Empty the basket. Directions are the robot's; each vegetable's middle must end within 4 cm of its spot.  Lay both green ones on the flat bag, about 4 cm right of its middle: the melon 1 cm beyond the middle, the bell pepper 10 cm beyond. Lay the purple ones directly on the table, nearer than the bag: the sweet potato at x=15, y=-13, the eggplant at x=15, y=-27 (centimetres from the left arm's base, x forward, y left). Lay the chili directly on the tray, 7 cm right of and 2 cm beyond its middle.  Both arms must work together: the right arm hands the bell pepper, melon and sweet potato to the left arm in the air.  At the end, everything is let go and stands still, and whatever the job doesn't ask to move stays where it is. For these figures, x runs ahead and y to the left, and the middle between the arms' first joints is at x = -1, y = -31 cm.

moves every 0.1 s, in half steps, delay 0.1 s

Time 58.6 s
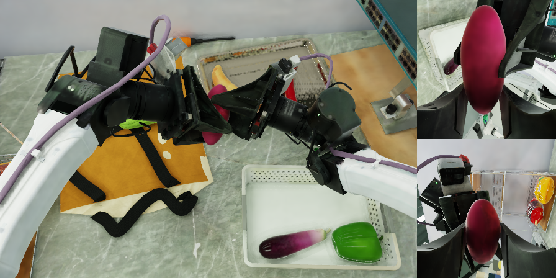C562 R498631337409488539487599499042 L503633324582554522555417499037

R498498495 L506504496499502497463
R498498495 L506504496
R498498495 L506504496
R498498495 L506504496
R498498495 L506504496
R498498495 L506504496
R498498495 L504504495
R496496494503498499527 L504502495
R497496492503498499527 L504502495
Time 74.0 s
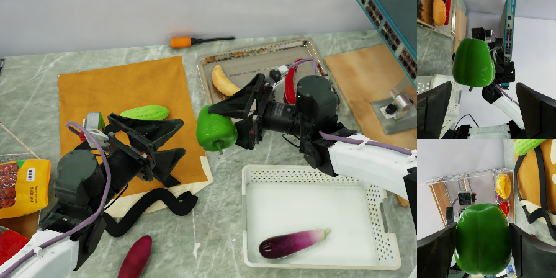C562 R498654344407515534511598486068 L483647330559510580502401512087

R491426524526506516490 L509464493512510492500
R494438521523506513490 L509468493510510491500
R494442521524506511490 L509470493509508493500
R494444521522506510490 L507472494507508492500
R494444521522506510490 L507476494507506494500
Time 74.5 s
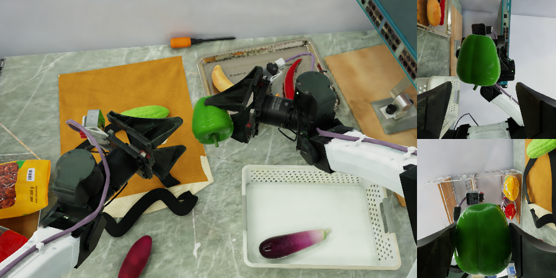C562 R496650345407511534507599489068 L483646331560507580500400509087

R494446521522506510490 L507476494505506493500
R494446521522506510490 L507476494505506493500
R494446521522506509490 L507478494505506493500
R494446521522506509490 L507476494507506494500
R494446521522506509490 L507476494507506494500
R494448521522506509490 L507476494507506494500
R495448519522506510490 L507478494507506494500
R495452518521506508490 L507478494507506494500
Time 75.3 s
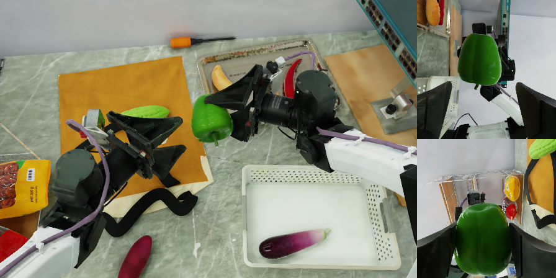C562 R496648346407509534506599491068 L483646331560506580500400508087

R497462514517506506490 L507480494504506495500
R497466514515506506490 L506484496503506497500
R497466514515506506490 L506486496503506497500
R497466514515506506490 L506486496503506497500
R497466514515506506490 L504486495503506497500
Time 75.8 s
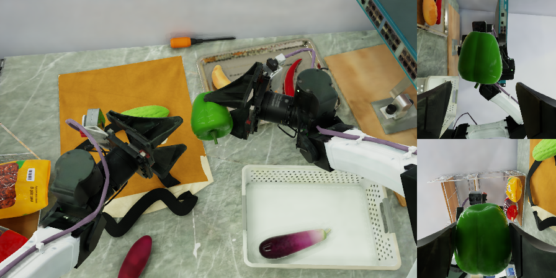C562 R496648346406508534505599491068 L484645330561505579499400508087

R495466513515506506490 L503486497503504497500
R495466513515506506490 L503486497503504497500
R496468511515504506490 L503486497503504497500
R498470510513504505490 L503486497503504497500
R498472510511504504490 L503486497503504497500
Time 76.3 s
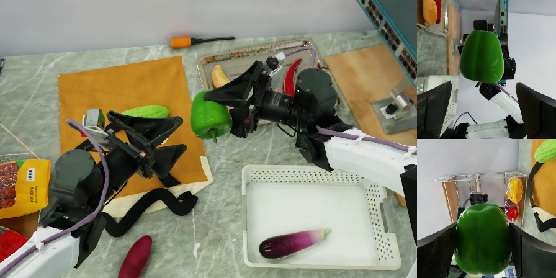C562 R496647346407507535505600493068 L484645330561505579499400508087

R498474510511504504490 L503486497503504497500
R498474510511504504490 L503486497503504497500
R498474510511504504490 L503486497
R498474510511504504490 L503486499
R498474510511504504490 L503488499
R498476510511504504490 L502488501
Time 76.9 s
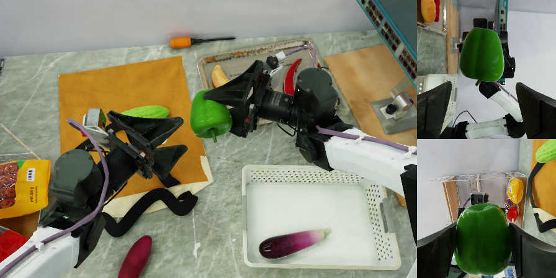C562 R496645347407506536504600494068 L484645330562505578498400507087

R500482506507504503490 L502488501
R501492503 L502490501
L502490501
L502488501
L502490501
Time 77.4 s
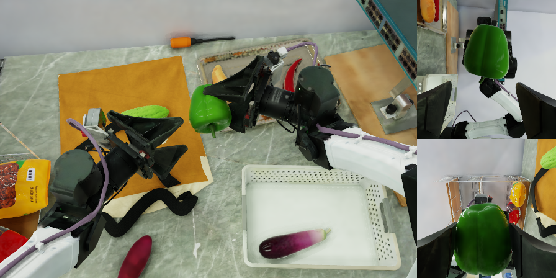C562 R496644348407503537503600497068 L484644330562505578498400507087

L502490501
L515490512
L530490522
L547490533
L554482538
L544474532508498497500
L533472532508494497500
L527474530506494496500
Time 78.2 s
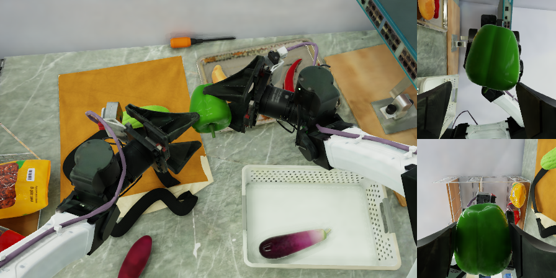C562 R496644348408503538503600497068 L491646334564506576499400509087

R500498496 L531478527505496498500
R500498496 L529482524
R500498496 L521484519504496500500
R500498496 L521484519504496500500
R500498496 L521486517
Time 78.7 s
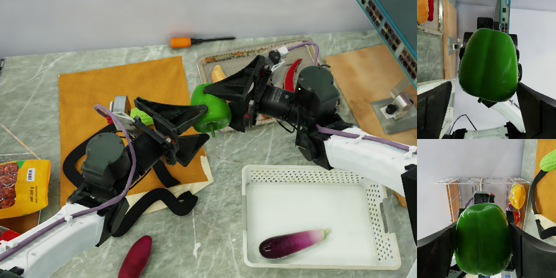C562 R496644349408503538503600498068 L495645337564505577498400508087

R500498496 L525486518
R500498496 L523486517
R500498496 L518488513
R500498496 L513488511
L511490511
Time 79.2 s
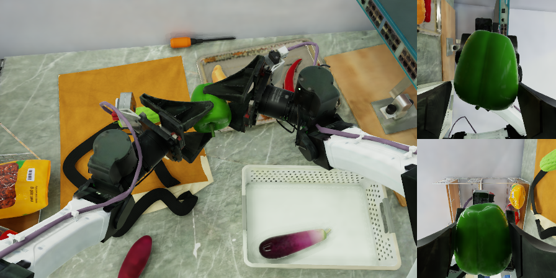C562 R496644349408503538503600498068 L497645338564504577498400507087

L512490509
L512490509
L510490508
L510490508
L510490508
L510490508502498501460
L510490508502498501460
L508494507500498500460
L508496507500498500460
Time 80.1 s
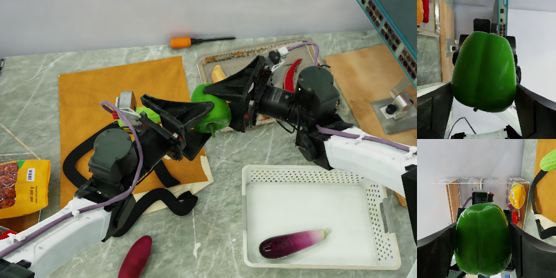C562 R496644348408503538503600498068 L497644339564503577497400507077

L508496507500498500460
L508496507500496500460
L508496507
L508496507
L508496507
L508496507
R499500497500498500521 L508496507
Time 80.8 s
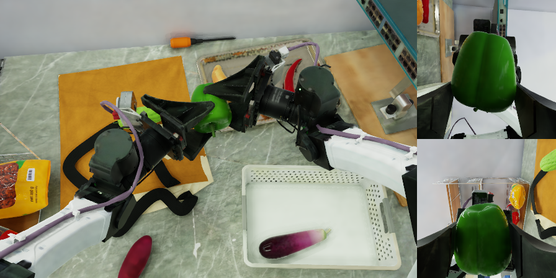C562 R496643349408503539503600498068 L498644339563503578497400506077

R497500497500498500521 L504496506
R495502496500496500520 L502498505
R497504501
R504508512 L496498500
R504508512 L496498499
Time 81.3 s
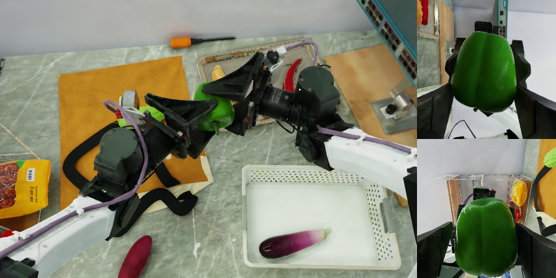C562 R495642347407503536502600499087 L499644340562503578497400506077

R504508512 L496498499
R503508514 L496498499
R503508514 L496498500
R528506511 L481500495
R553506507 L465502491
R574508496501502498500 L447512499499502508490
R588506493503502497500 L430522510497502514490
R585512485512490490500 L426532519494504534490
R575522473524478481500 L436536521492508550490
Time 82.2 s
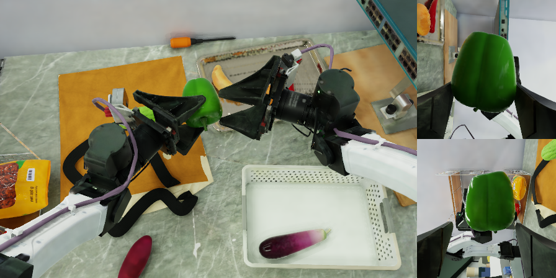C562 R506641343406503534503600500087 L490647344558509581502400510077

R562534466531466473500 L451530526491510563490
R554546460534458468500 L457526529491512569490
R541548466529462468500 L455538528487512574490
R533538476527466474500 L451556528481510578490
R529534479522472476500 L443576532476506581490
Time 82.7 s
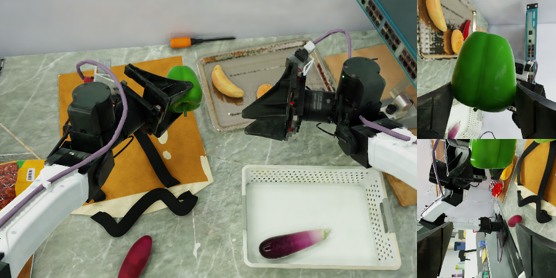C562 R514644335402511514514596523087 L483647354553531579537408511077

R531532482519474479500 L439590532473502582490
R531532482519476479500 L433588530473500582490
R531534482516478480500 L429580529475500583490
R529538479514478480500 L429570529475500583490
R530540477512476479500 L432564528477502583490
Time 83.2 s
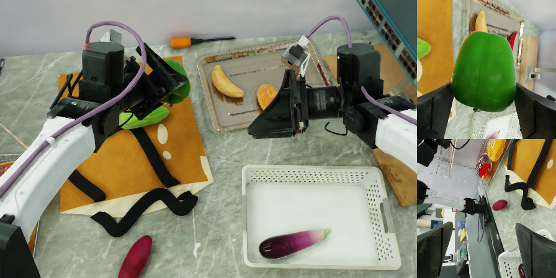C562 R516645331402521501519589541087 L475657365531559574573435521077

R530542477512476479500 L432562528475502583490
R531548475508476479500 L435560525475502583490
R531556473504476478500 L433558524475502583490
R530556473504476478500 L428556522475500583490
R534556466513470473495 L425554523475500583490
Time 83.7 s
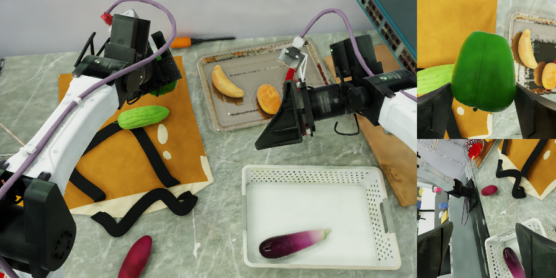C562 R519646326405530490519580557087 L467666376500573568594476526077

R538558457520462465495 L422552524475498583490
R543560448526456461493 L422556524477498571490
R545564442527452457500 L423562522477498560490
R548566435525450456494 L432562510482500542490
R549564437526450454500 L445556505486500527490
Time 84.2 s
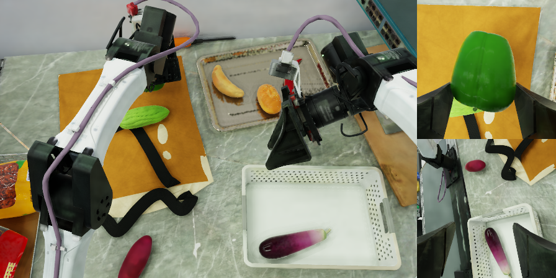C562 R524651319416550479516560578079 L459677385473574562596513526077

R552558441530450456494 L460534493490500515490
R554548443532450454500 L466518494494498511490
R555540444536450456493 L468516494495498509490
R559538439534450455500 L469516492495498509490
R562544438532450454494 L471516493493498506490
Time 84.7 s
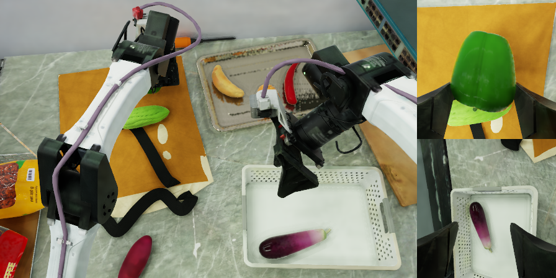C562 R528657310436572473500535594069 L458679385470573561595518525077

R564550443531452452500 L471516491493498506490
R566552446531452452495 L471514491493496506490
R564552449531452452500 L471514491493496506490
R565558452529460458500 L471514491493496506490
R565566452526466461500 L471514491494498504490
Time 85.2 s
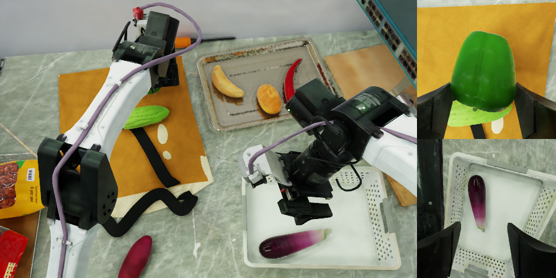C562 R534663298460589477476514596064 L458679385470573561595519525077

R558570464516480470500 L473514492494498504490
R546568479509490478500 L473514492494498504490
R531552497502496484500 L479508494
R524536505499500485500 L483506494
R519520505497500486500 L483508494
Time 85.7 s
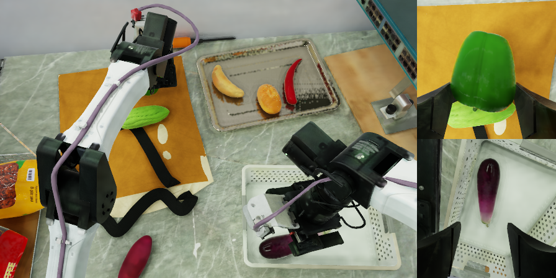C562 R540671292469593482468508595064 L456680385469574560595519525077

R521518501495500485500 L483508494
R522518498493500485500 L483508494
R523518496493500485500 L483506494
R523518496491500484500 L483508494
R524518494490500486500 L485504494
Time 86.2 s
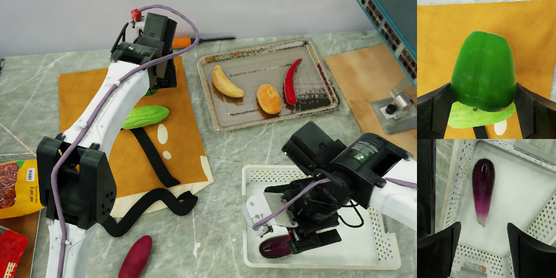C562 R539671293469594484468506595064 L456681384469574559595520525077

R524518494490500486500 L486500497
R524516494490500486500 L488500498
R524518492490500486500 L488498498
R524516492490500486500 L488498498
R524518492490500486500 L488498498
R523518491490500486500 L488500498
R523518491490500486500 L488500498
R523518491490500486500 L490498498
R524516492490500486500 L491498496
R524518492491500484500 L493500497
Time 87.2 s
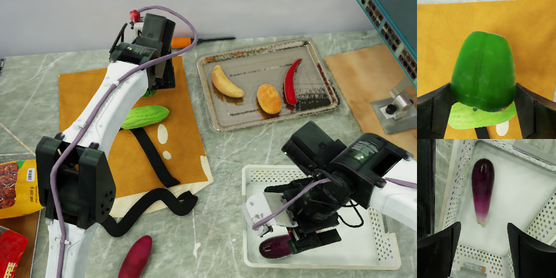C562 R539671293469594484468505595064 L455681384469574559595520525077

R522516493490500486500 L493500497
R520516493490500486500 L493498497
R520516493490500486500 L493498497
R520516493490500486500 L493500497
R520516493490500486500 L493498497
R520516493490500486500 L493500497
R520516493490500488500 L493500497
R518514492492500488500 L493500497
R513508494495500492500 L493498497
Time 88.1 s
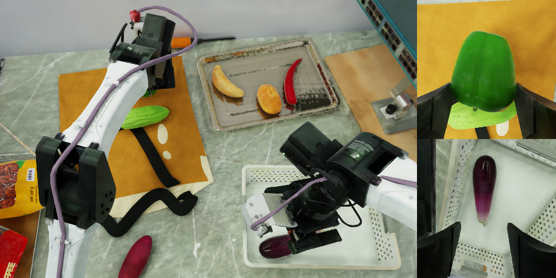C562 R540673293472594483468508595064 L455681384469574559595520525077

R512504496496500494500 L493498497
R510504495496500494500 L494498498
R510504495 L494498498
R508504497 L494496498
R508504497 L494496498
R508504497 L494496498
R508504497 L494496498
R505522493 L495508502
R503540493497502497500 L493518506
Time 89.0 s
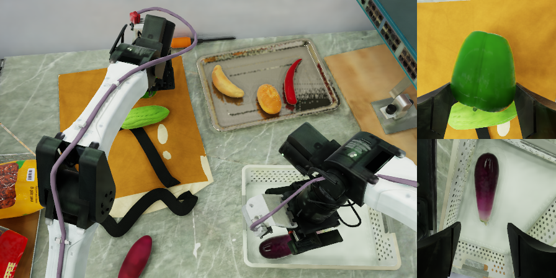C562 R541673293474595482468510594064 L455682384468575558595521525077

R499558491 L495530509
R495568496500504500500 L495542509
R490568503503506503500 L495544507
R487564506505504504500 L495540507
R486546510505504504500 L496532505
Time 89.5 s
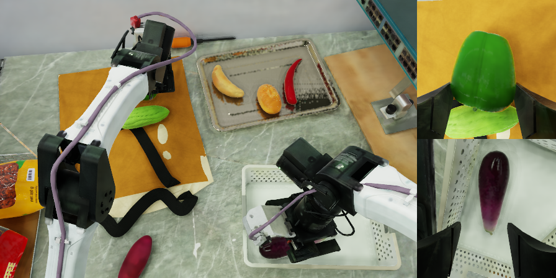C562 R543685290476595478470514594064 L454687385468574559595521525077

R486538510507504505500 L496520505
R486534510505504504500 L497514503
R492534505503504503500 L497512503
R492530505 L496514500
R492524503 L496512500
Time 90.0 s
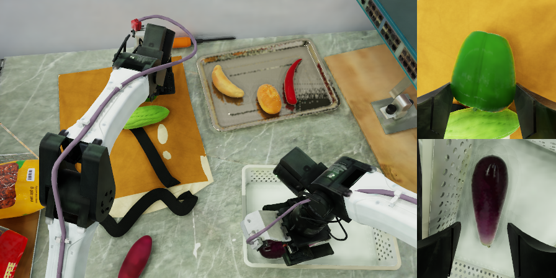C562 R542692290476595480470512594064 L454688385468574559595521525077

R492520503 L496512500
R493520502 L496512499
R494522500 L496512499
R496524500 L496512499
R496518500 L496512499
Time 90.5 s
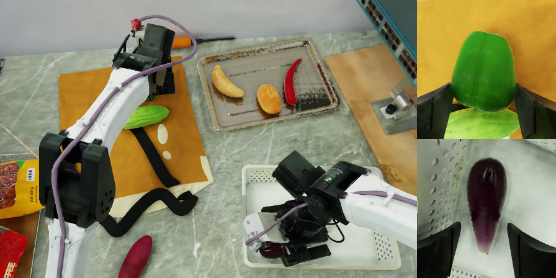C562 R542695290475595480470512595064 L454688385468574560595520525077

R493512502 L496512499
R493506502 L496512499
R496506500 L498510499
R496506499 L498508499
R496506499 L500506500
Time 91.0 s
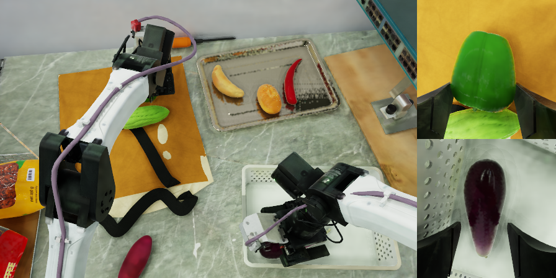C562 R542696291475595481470511595064 L454689385468574559595521525077

R497504497 L498506499
R497504497 L498506499
R497504497 L500506500
R497504497 L500506500
R499504497 L500506500
R499504497 L500506500
L500504500
L500504500
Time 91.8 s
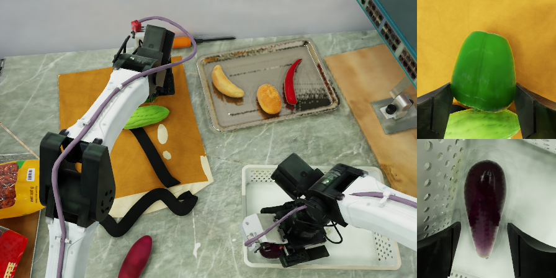C562 R542696291475595481471511595064 L454689385468574559595521525077

hold
hold
hold
hold
hold
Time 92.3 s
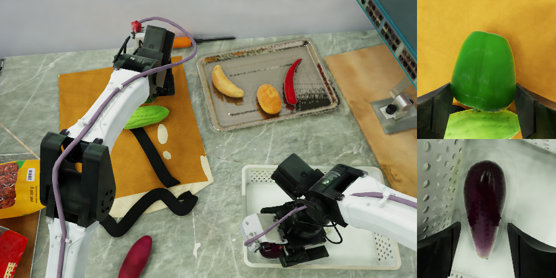C562 R541696291474595481471511595064 L454690385468574559595521525077

R498500499500500500460 L500498500500500500514
R498500499500500500460 L500496500500500500511
R498500499500500500460 L500490500500500500511
R500500500500500500466 L500486500
R500500500500500500467 L503466493
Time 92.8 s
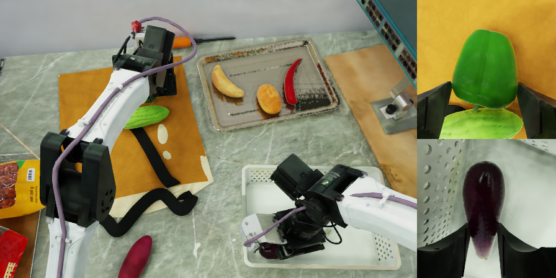C562 R541696290474595481471511595034 L454690385468574559595521525087

R500502500500500500467 L506446485
R499480502 L508428473
R501458503 L512408464
R500420504 L511390453505500498500
R496382509 L509374442508500497500
